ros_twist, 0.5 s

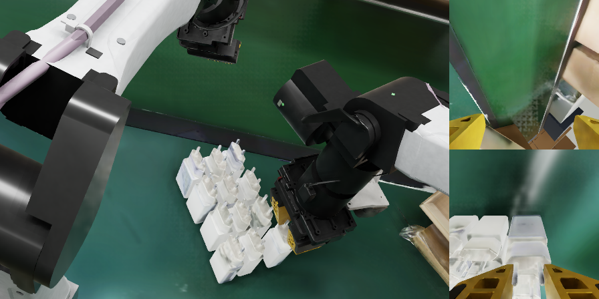R 173 -73 105, 3 0 -100, -89 -45 -2, 21. L 376 53 233, 57 -43 -70, 78 1 63, 65. Camera -173 159 704, 58 -18 -79, 6 -96 27

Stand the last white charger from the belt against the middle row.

right_twist: {linear: {x: 0.000, y: 0.014, z: -0.015}, angular: {x: 0.00, y: 0.00, z: 0.00}}
right_gripper: {position: 0.000}
left_twist: {linear: {x: 0.000, y: 0.000, z: 0.000}, angular: {x: 0.00, y: 0.00, z: 0.00}}
left_gripper: {position: 0.066}
